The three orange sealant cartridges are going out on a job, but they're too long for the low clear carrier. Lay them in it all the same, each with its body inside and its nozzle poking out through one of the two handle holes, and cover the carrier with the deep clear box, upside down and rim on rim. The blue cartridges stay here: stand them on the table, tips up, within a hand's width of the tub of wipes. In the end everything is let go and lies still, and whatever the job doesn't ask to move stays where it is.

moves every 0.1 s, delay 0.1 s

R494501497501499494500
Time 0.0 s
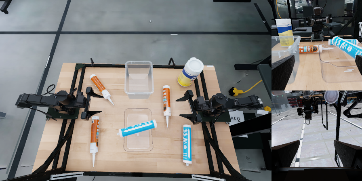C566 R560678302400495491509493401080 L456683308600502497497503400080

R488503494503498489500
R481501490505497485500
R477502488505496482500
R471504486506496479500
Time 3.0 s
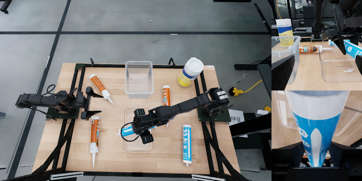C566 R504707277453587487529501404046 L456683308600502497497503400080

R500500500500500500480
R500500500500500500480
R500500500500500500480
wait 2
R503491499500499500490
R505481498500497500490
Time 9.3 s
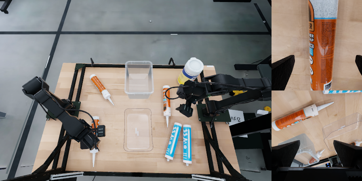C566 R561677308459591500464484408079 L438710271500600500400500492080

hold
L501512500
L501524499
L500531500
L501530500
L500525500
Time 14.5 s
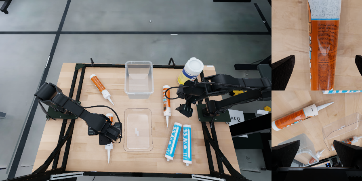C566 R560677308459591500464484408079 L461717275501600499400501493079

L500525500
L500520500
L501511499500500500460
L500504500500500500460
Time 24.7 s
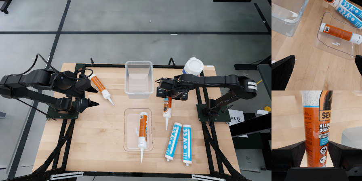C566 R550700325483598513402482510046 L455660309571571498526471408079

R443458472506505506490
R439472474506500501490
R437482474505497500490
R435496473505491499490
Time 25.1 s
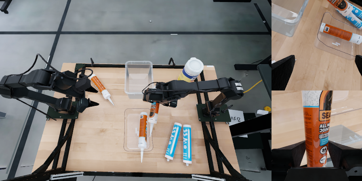C566 R526689314481595522403478510046 L455660309571570498526471408079

R434506471506488499490
R442513474505485501490
R451515477504484503490
R468514486502488503490
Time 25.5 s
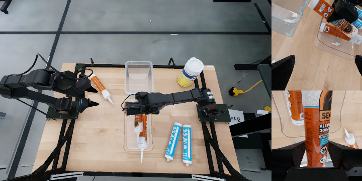C566 R503695304476594524403478490046 L455660309571570498526471408079

R480512492502492503490
R492505496501497502490
R497501499
R500498500
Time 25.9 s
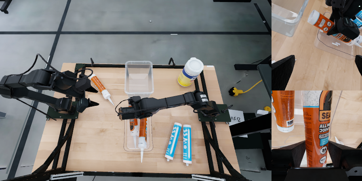C566 R498699302473593524404477482046 L455660309571570498526471408079

R499498499
R500497500
R499497500
hold
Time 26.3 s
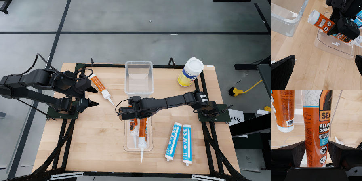C566 R498699302472593524404476483046 L455660309571570498526471408079

hold
hold
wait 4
R500505490498499500490
R500510480496499500490
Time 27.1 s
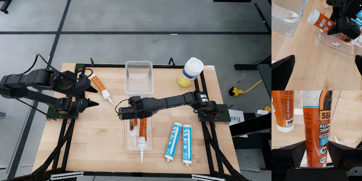C566 R498699301472593523405476483046 L455660309571571498526471408079

R499512473496500500490
R500512472497500499490
R500511473498500499490
R500511473497500500490
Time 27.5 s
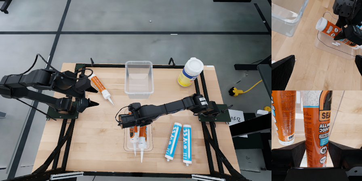C566 R498704290473594519404476483046 L455660309571571498526471408079

R500515483492500500490
R499519491487500499490
R498522498484499498490
R498522499483499498490
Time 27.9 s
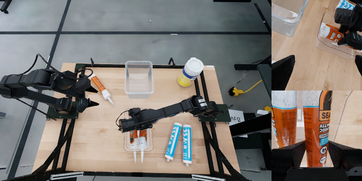C566 R498711285474596505404475488046 L455660309571571498526471408079

R498521497483499499490
R498520496483498499490
R499517496485498499490
R499515497488499499490
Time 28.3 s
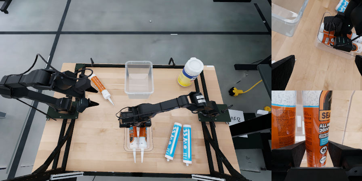C566 R497719284476596483404474493046 L455660309571570498526471408079

R500509498493500499514
R500503499498500500511
R500500499499500500509
R502502499
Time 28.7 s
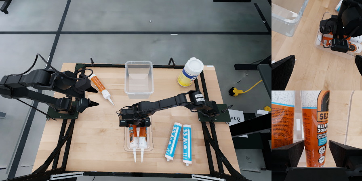C566 R497721283475594477404473494056 L455660309571570498526471408079

R502502500
R502503500
R501502500
hold
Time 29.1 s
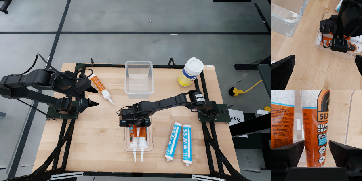C566 R497721284475594477404473494056 L455660309571570498526471408079

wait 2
R504489503 L498506505497495503500
R508476506 L497510511494490505500
R514465509502497501500 L495519519489481509500
R517461511503495502500 L493525524485474511500
R531464515507487504500 L491531529483469513500
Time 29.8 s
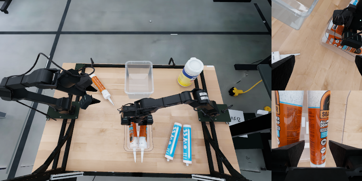C566 R502710287476595478404474491056 L453666316563578504550464421079

R544467518511480505500 L491532530483467513500
R556470521515474507513 L490533530484467513500
R561469522516471508513 L490534530485466514500
R564469523517471509517 L489535530486466514500
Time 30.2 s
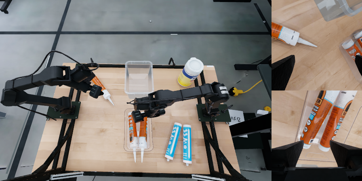C566 R522697294475596486415471456068 L450679328544589510585463461079

R563468523517472510510 L489534530486466513500
R562469522517472510507 L489533530487465513500
R560471522517473510500 L490532530488464513500
R552476518515477508500 L489532530489464513500
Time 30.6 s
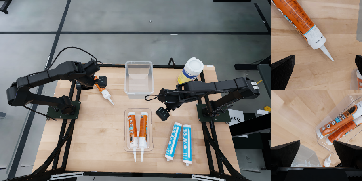C566 R547683303466594494444475421079 L445693339521597508597478512079

R543480515514481506500 L489533530490464512500
R529486510510488505500 L491529526492469510500
R520490507506492504500 L492527523493474509500
R509495503503496502500 L495522515496484506500
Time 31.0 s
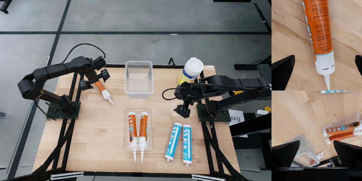C566 R560677308460592500463484409079 L441705350503600501584497554079

R503497501 L497519509498490503500
L499510503499496501500
L500504501
R500498500
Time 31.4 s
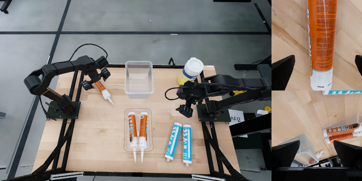C566 R561677308460592500465485408079 L440710353500600500579500561079

R499498501
hold
hold
hold
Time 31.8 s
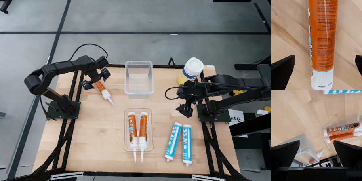C566 R560677308459591500464484408079 L440710352500600499579501561079

hold
L499512500
L500523500
L499531499
L500531500
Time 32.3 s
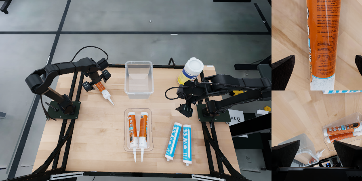C566 R560677308459591500464484408079 L440717352500600499579500561079

L500525500
L500519500
L500510500500500500460
L499505499500500501460
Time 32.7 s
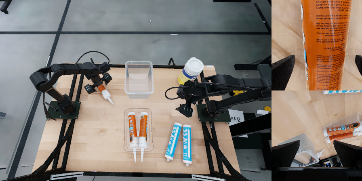C566 R560677308459591500464484408079 L440725353500600500579500561068

L500501500500500500460
L498500499500500500477
L499500499500500500480
L499500499500500500480
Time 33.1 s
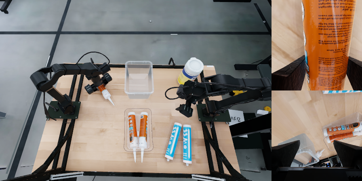C566 R560677308459591500464484408079 L440725352500600500579500561046

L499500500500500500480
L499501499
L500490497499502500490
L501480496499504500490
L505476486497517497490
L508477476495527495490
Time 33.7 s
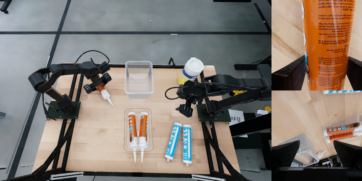C566 R560677308459591500464484408079 L440720350500600497584501555046

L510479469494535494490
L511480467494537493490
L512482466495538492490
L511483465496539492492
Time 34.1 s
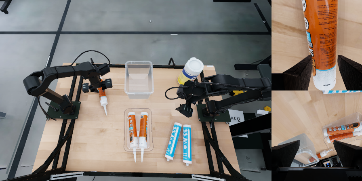C566 R560677308459591500464484408079 L445712337506599487600495507027

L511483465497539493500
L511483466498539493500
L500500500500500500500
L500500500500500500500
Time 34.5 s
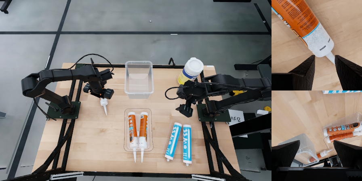C566 R560677308459591500464484408079 L448707327507598480594486467026

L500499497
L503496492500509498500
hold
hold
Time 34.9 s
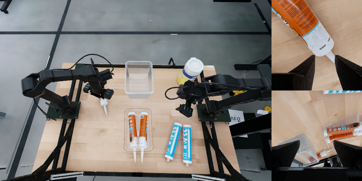C566 R560677308459591500464484408079 L448707326507598481594487468026

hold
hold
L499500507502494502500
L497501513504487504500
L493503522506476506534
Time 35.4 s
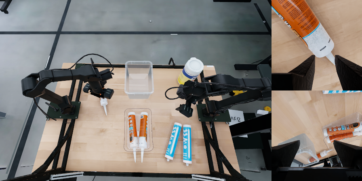C566 R560677308459591500464484408079 L448707329506598483596490475026

L491504528508469507534
L491505529509468506540
L492504526509470505526
L494505519506478504515
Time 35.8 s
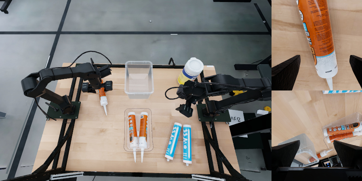C566 R560677308459591500464484408079 L444709339501600497599499516076

L496506513504486502500
L498504506502494501500
L499502501
hold
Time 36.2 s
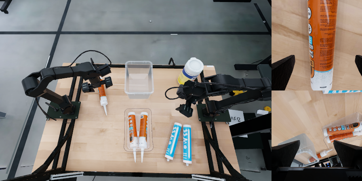C566 R560677308459591500464484408079 L443710343499600500596501528079

hold
hold
L500512500
L499524499499499500500
L499531499
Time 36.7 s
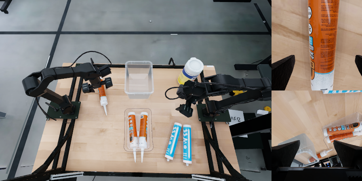C566 R560677308459591500464484408079 L443715342499600500596501528079

L501530500
L500525500
L500520500
L500511500500500500460
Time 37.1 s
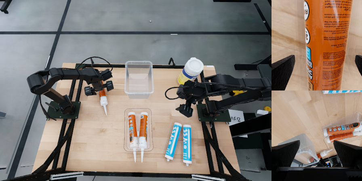C566 R560677308459591500464484408079 L443725342499600500596501529079

L500504499500500500460
L500500500500500500460
L500500500499500500477
L500500500500500500480
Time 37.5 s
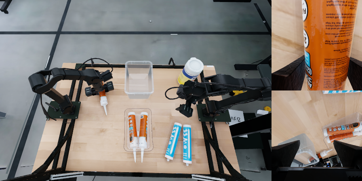C566 R560677308459591500464484408079 L443726342499600500596501529046

L500500500500500500480
L500500500500500500480
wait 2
L501490498499502500490
L501479496499504500490
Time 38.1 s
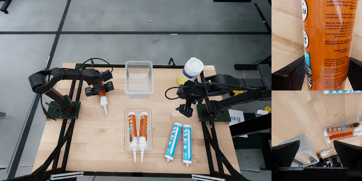C566 R560677308459591500464484408079 L443725342499600500596501528046

L507473486499515498490
L511474476497526497490
L514475469497534496490
L514476466497537496490
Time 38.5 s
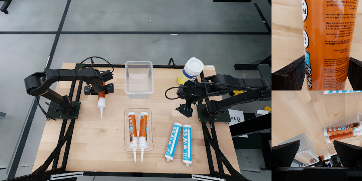C566 R560677308459591500464484408079 L446715334501600496600498498046

L514479465497538496490
L514479466497538495490
L513480467498538495490
L514481467499538495490
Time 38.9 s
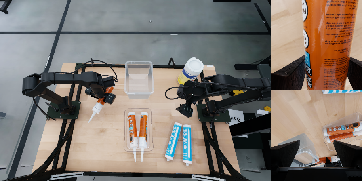C566 R560677308459591500464484408079 L452707320503599490585492448046

L515481468499538495490
L516481469499538495490
L518481469500538494490
L519482469500538494490
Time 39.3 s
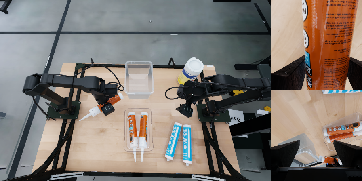C566 R560677308459591500464484408079 L458700308504599487546487412046

L522482468500537493490
L523482468500537493490
L526482468501538492490
L528483468501538492490
